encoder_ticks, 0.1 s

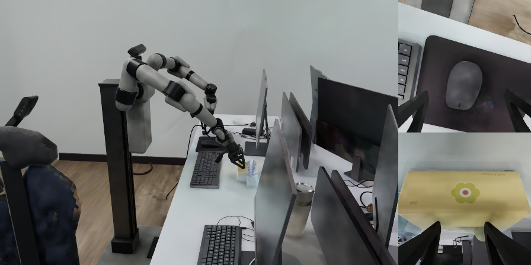R joints -73 24 -101 -69 -58 -7 -29, 543 -124 62, 54 -1 -84, 0 100 -1, 50. L joints -53 70 -67 -104 -29 -46 -65, 317 247 106, -20 -4 -98, -31 95 2, 89. Camera 496 -1749 822, -10 93 -34, 99 11 0
1220,2316,901,1262,1389,1969,1722,50,1443,2846,1288,866,1719,1522,1312,89

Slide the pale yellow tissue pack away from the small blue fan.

1236,2308,905,1276,1382,1970,1731,50,1384,3020,1207,661,1676,1704,1377,90
